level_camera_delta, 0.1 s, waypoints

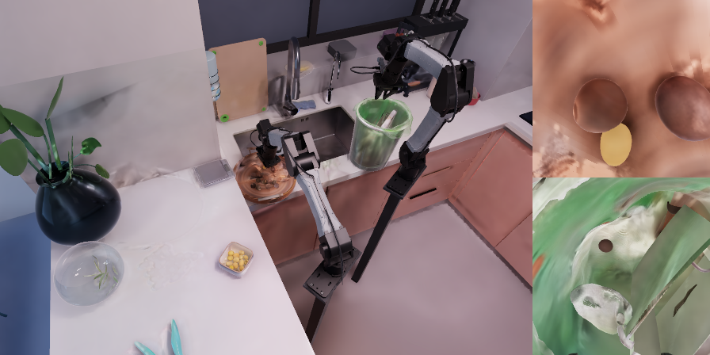R 449 773 1087, -6 98 19, 100 6 2, 29. L -2 1060 995, -12 94 31, 52 32 -79, 28. Camera 969, 0 76 65, 100 0 0

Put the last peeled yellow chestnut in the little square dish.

R500499500499501499499 L497521503499502500500
